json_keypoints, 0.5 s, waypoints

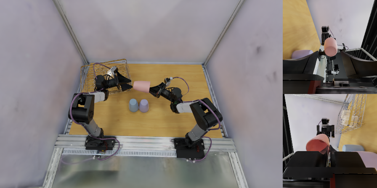R 316 -20 208, 53 84 7, 15 -1 -99, 4. L 335 107 242, 29 -95 7, -17 2 99, 86. Camera -170 16 945, 52 1 -86, 3 -100 0
{"right": {"points": [252.1, -120.8, 199.0, 314.2, -19.5, 219.5, 317.8, -19.7, 195.6]}, "left": {"points": [300.4, 221.6, 233.7, 326.6, 108.1, 293.9, 344.2, 106.1, 189.6]}}

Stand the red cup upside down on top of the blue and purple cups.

{"right": {"points": [251.9, -120.7, 199.2, 314.5, -19.5, 217.4, 317.5, -19.7, 197.6]}, "left": {"points": [292.3, 181.6, 236.2, 317.7, 68.1, 296.7, 334.9, 65.5, 192.5]}}
